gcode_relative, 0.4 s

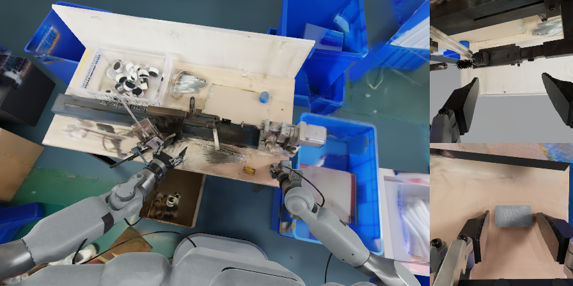R 462 -165 10, 59 8 -81, 13 -99 0, 51. L 429 268 203, 85 -31 -42, 34 94 0, 63. Camera 160 77 1046, 33 6 -94, 17 -98 0

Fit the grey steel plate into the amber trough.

T1 G91 G1 X-1.1 Y0.0 Z-4.0 A-0.3 B0.2 C-0.1 S45.8
T2 G91 G1 X0.0 Y0.0 Z0.0 A0.0 B0.0 C0.0 S63.2
